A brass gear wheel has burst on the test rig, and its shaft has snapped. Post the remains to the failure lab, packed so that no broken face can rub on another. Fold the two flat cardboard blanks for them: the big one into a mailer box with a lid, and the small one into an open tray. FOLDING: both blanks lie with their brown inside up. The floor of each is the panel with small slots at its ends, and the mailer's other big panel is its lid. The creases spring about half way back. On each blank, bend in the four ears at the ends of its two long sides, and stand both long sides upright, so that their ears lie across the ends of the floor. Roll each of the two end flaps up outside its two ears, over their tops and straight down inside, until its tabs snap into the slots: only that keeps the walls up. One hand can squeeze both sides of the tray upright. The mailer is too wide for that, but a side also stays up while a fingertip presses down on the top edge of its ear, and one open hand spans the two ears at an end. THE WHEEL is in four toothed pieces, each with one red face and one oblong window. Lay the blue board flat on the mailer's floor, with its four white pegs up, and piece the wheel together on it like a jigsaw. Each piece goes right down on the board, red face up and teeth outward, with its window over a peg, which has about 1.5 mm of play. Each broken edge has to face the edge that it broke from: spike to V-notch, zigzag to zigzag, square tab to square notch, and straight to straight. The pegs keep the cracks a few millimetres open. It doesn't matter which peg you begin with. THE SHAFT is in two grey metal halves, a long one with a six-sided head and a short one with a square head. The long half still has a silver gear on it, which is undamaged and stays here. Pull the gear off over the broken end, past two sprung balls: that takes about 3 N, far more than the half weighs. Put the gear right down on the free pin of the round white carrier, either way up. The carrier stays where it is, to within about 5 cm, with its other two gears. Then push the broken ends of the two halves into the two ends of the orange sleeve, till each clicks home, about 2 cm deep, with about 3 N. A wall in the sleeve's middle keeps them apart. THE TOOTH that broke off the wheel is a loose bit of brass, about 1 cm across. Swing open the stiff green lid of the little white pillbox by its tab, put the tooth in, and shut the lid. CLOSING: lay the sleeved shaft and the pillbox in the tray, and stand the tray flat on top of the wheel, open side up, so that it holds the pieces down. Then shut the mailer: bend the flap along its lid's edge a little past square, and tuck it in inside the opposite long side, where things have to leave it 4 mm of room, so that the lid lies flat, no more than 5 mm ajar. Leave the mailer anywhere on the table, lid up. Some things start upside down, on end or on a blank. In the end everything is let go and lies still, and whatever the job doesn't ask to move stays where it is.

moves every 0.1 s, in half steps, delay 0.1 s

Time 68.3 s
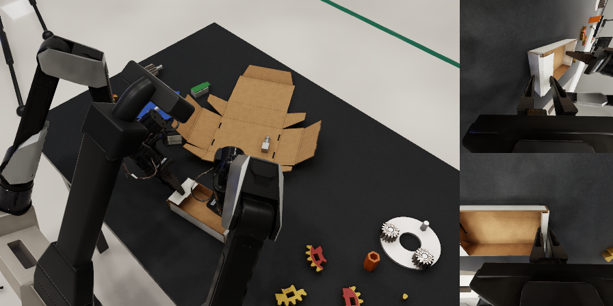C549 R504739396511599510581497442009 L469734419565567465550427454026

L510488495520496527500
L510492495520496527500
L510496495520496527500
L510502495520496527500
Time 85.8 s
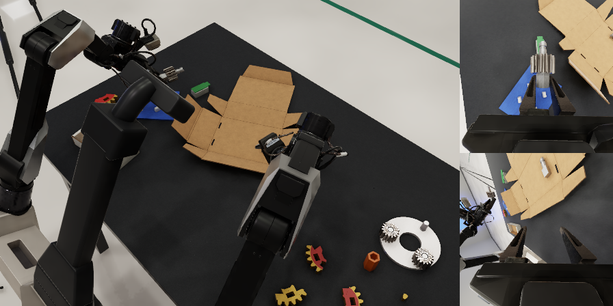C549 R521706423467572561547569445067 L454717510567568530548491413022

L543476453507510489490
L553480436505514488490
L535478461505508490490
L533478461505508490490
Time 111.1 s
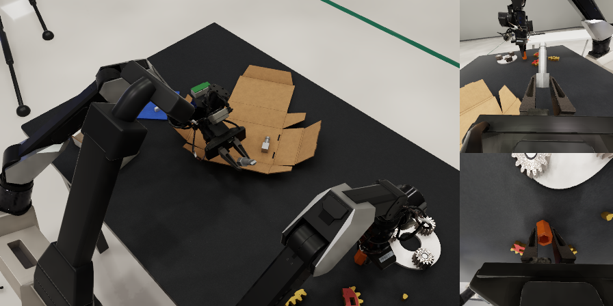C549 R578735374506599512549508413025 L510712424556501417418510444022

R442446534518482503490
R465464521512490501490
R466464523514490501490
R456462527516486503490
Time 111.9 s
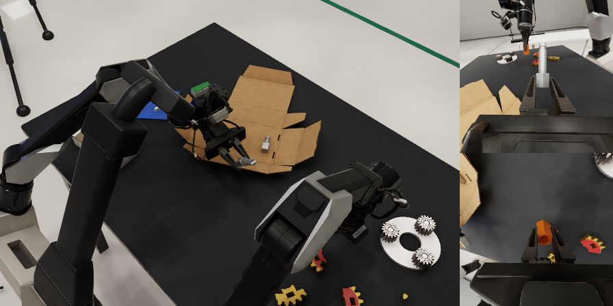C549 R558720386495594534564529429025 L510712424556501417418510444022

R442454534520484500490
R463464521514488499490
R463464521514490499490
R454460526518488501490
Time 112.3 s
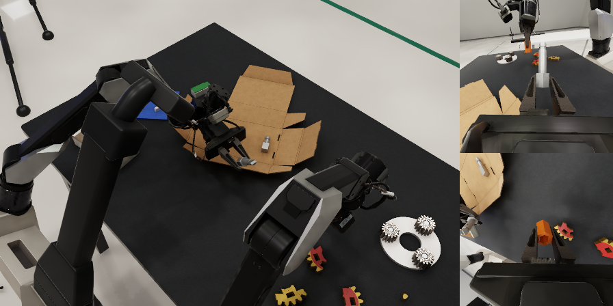C549 R550714391491590542569537437025 L510712424556501417418510444022

R442452534522484502490
R467464521514492501490
R465466521514492499490
R454464526518488501490
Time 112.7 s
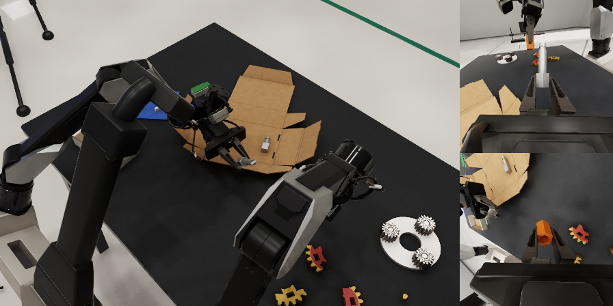C549 R541708396485585551573544448025 L510712424556501417418510444022

R440454533524484500490
R465466519516492499490
R463466519516492499490
R456462525518490499490
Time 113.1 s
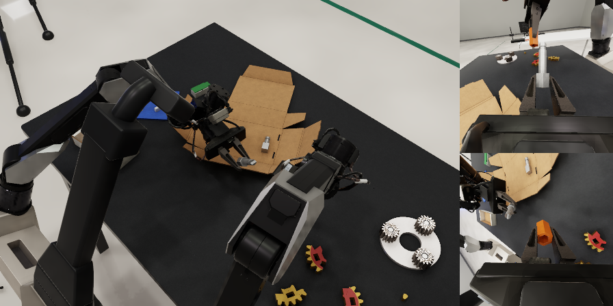C549 R532702402480578559576550459025 L510712424556501417418510444022

R450460526520488500490
R465466519516492499490
R473480518514494499490
R475488520512494499490
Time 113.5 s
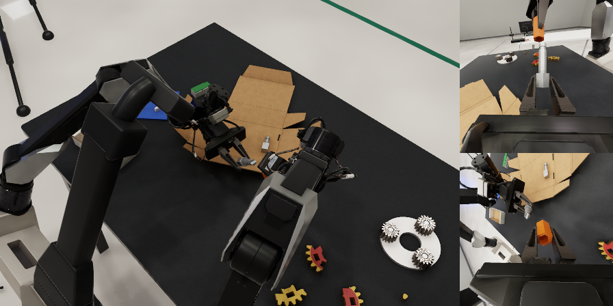C549 R524697407476571566579554470025 L510712424556501417418510444022

R477494518510494499490
R481496515510496499490
R487496511508496499490
R489496509506496500490
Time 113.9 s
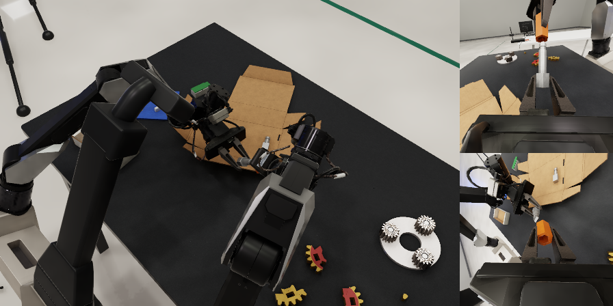C549 R520697410474567569580556476025 L510712424556501417418510444022

R489494511506498500490
R487496509506498500490
R489496509506496500490
R494496506
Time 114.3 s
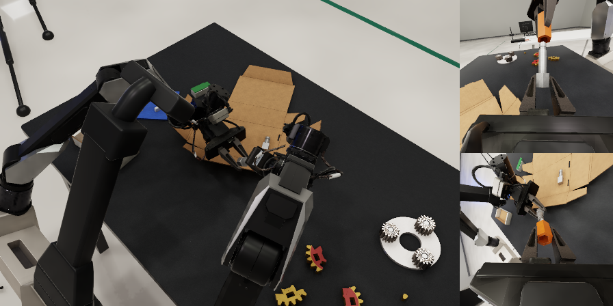C549 R518696412472565571580556480025 L510712424556501417418510444022

R498496504
R498496502
hold
R500496500
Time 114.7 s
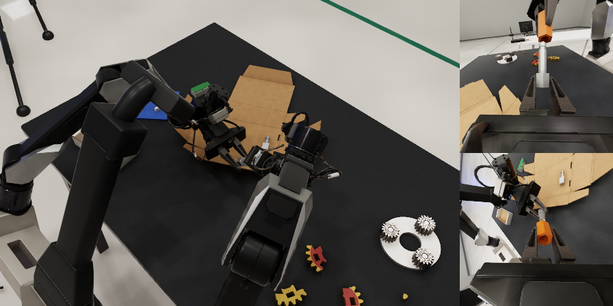C549 R517696412472564572580557481025 L510712424556501417418510444022

R502496500
L497496492500498502490
L497492484502498504490
L499488482
L501486484
L503490490
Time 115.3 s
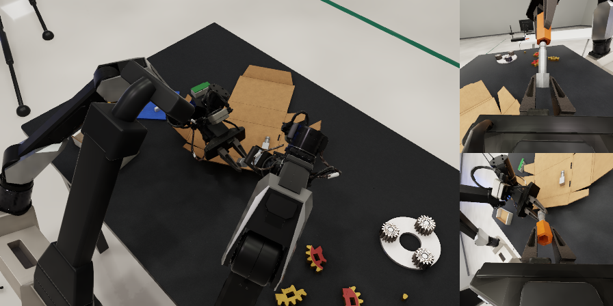C549 R517696413472564572580557481025 L510711423557503418418509443022

L503490490
L503494492
L502496494
hold
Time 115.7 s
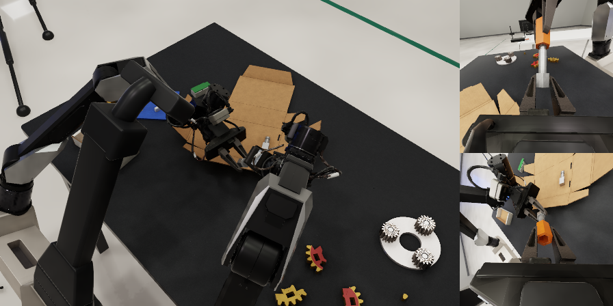C549 R517696413472564572580557481025 L510710422557503418418509443022

hold
L503494492
L507488485
L509482483
L508478479
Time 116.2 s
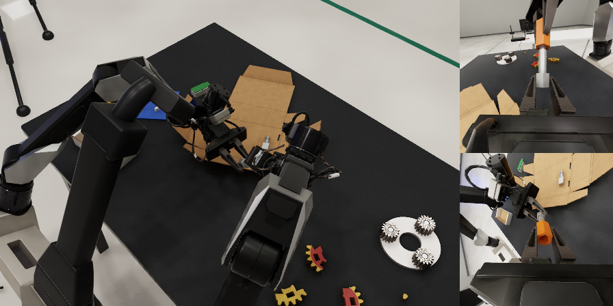C549 R517696412472564572580556481025 L511709421558504418418509443022

R496498502 L506480479
L505488488
L502498496
L498500498
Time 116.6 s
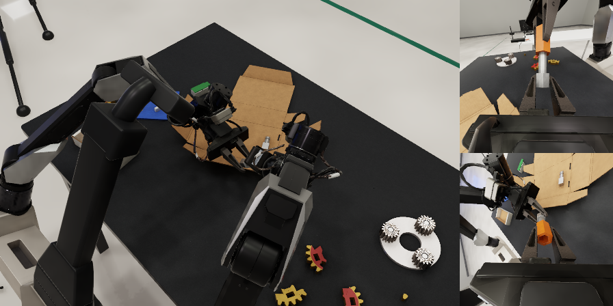C549 R517696412472564572580556481025 L512707419557504418418509443022

L498500498
hold
hold
hold
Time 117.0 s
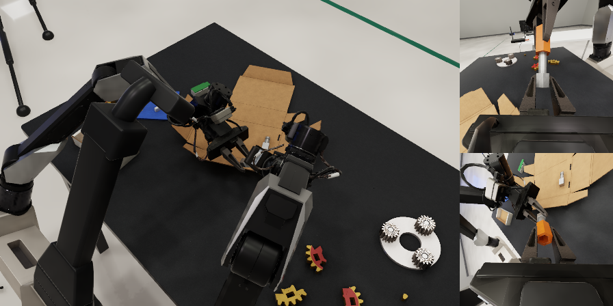C549 R517696412472564572581556481025 L512707419557503418418509443022

R500502500500500500518
R500502500500500500518
R500502500500500500514
R504502498
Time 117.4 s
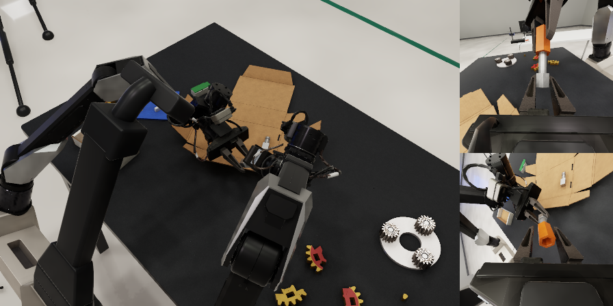C549 R517695413471563572580557482041 L512707419557503418418509443022

R504502498
R504502498
hold
hold
hold
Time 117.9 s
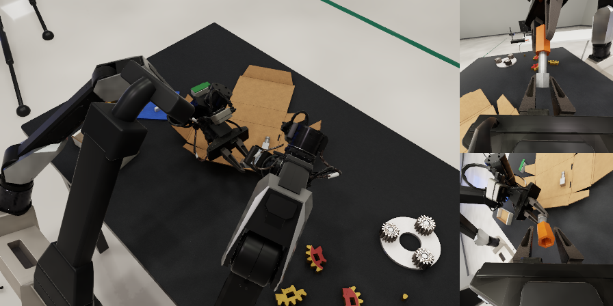C549 R517696413472563572580557482041 L512707419557503418418509443022

R510480477
R519462456
R524446446
R516454467506502498500
R509462513505504490500 L481506513508500505490
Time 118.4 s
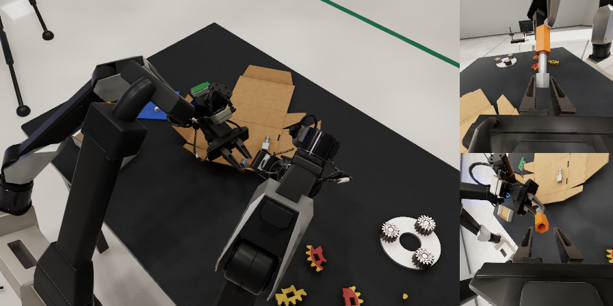C549 R520692406471564571580557481041 L512707419557503418418509443022

R504464552503502486500 L460510525515500513490
R501462570503500486500 L451504536519500517490
R499482546501500492500 L470490526513500507490
R500492550501500492500 L470488524511500507490
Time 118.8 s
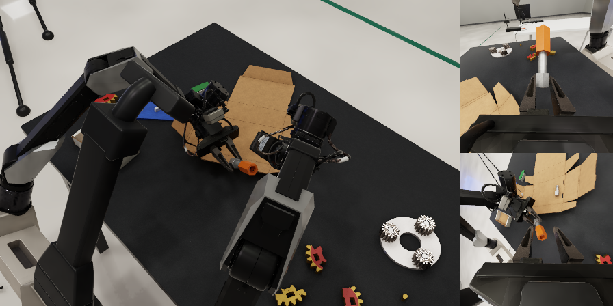C549 R521683413479564574585549482041 L504710423555516418417507445022

R505494562499502486500 L460500529517500511490
R504488578501500484500 L451502538519500515490
R500498550499498492500 L472492526511500507490
R500506552499500492500 L472492524511500507490
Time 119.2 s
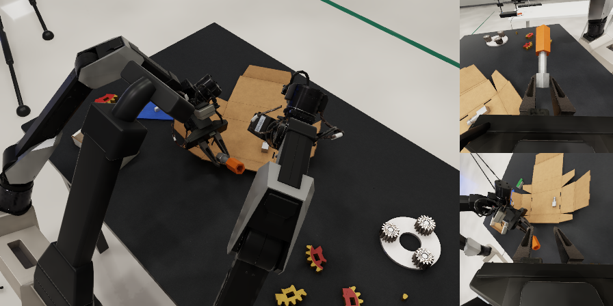C549 R522680423486566574589542480041 L497712427553528420416506446022

R503510564499502486500 L460500527517500511490
R500506582501500484500 L451502536519500515490
R498514552497498490500 L470494524513500507490
R498532550497498490500 L470494524513498507490
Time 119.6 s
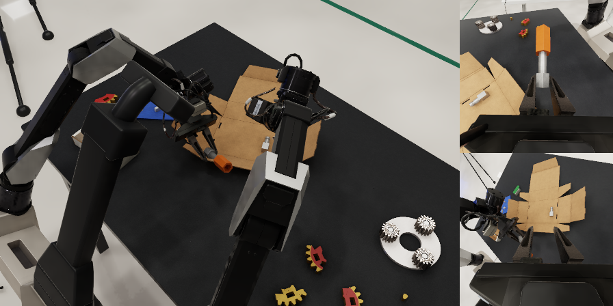C549 R523680435493566575592533480041 L489713433549541423415504447022

R502546554497500486500 L458502529519500511490
R499548564499500484500 L450502534519500515490
R496568550497500484500 L448502534517500515490
R495580537497500484500 L450502534519500513490
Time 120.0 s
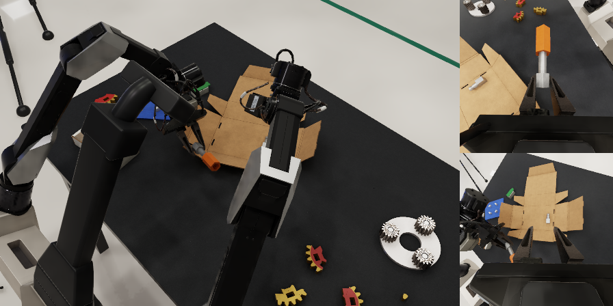C549 R525686445500566575595524479041 L480715438545554429415502448022

R496584522495502484500 L451502536519500515490
R497548508497500492500 L469496520513500507490
R497546510497500492500 L469498520513500507490
R501556516499502486500 L458502527517500511490
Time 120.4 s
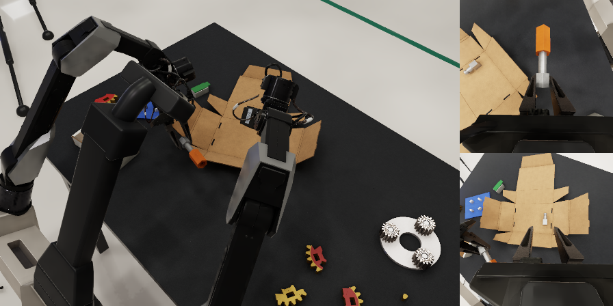C549 R524699449506568573596515478041 L472716443540564435414500448022

R499572518497502482500 L446506532517500515490
R493558511495500490500 L467500519511500509490
R493560511495498492500 L488496507
R499564516497500486500 L498496500
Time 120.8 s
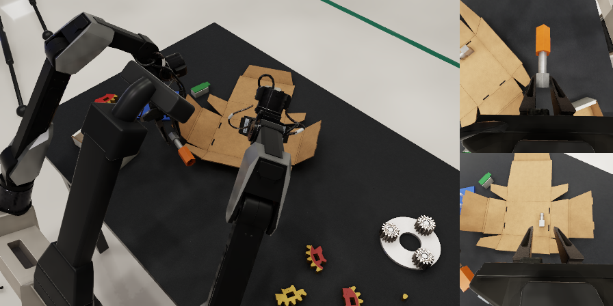C549 R525710452514568572597505477041 L465717448534574442414499448022

R499568518497502484500
R493560511495500490500
R493552509495500492500
R497540510497500492500
